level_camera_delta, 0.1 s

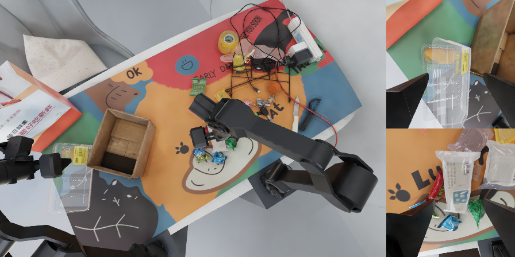R 88 694 130, 0 100 1, 97 -1 24, 75. L -407 632 39, 29 92 24, 95 -31 4, 86. Camera 751, 0 98 22, 100 0 0

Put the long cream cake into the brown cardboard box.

R500511500500500500497 L500500500500500500500
